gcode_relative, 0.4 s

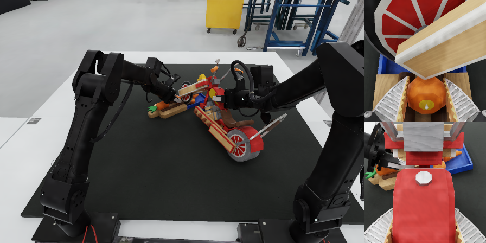R 429 -115 144, 67 60 -44, 52 -80 -30, 42. L 564 62 47, 41 -60 -69, -82 -57 0, 31. Camera -195 -3 566, 75 4 -66, 4 -100 -1

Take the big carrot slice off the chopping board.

T1 G91 G1 X0.4 Y-0.2 Z-0.7 A0.2 B0.3 C-0.2 S0.0
T2 G91 G1 X0.2 Y0.2 Z0.2 A0.1 B-0.1 C-0.3 S0.0
